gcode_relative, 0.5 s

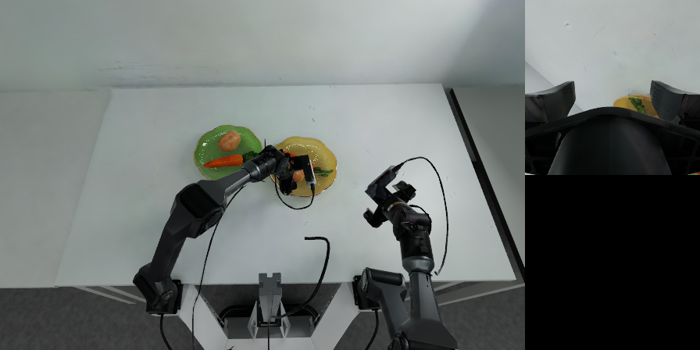R 221 -334 168, 60 -11 -79, -51 71 -49, 89. L 367 -81 50, 25 -25 -94, 96 16 22, 72. Camera -138 2 988, 48 1 -88, -2 -100 -2

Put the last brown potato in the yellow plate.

T1 G91 G1 X-1.6 Y-1.0 Z1.0 A0.0 B-0.3 C-0.3 S89.9
T2 G91 G1 X-51.9 Y119.5 Z45.0 A-3.2 B-3.4 C6.8 S90.1
